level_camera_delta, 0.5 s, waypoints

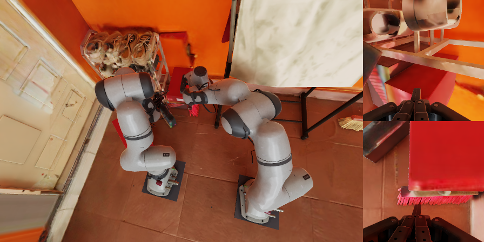R -49 1075 686, -18 96 21, 21 -17 96, 0. L -279 1100 694, 40 47 79, 10 -88 47, 0. Camera 1326, -11 91 41, 99 12 0

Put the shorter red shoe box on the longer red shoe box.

R497523508500500500499 L509510520500500500501
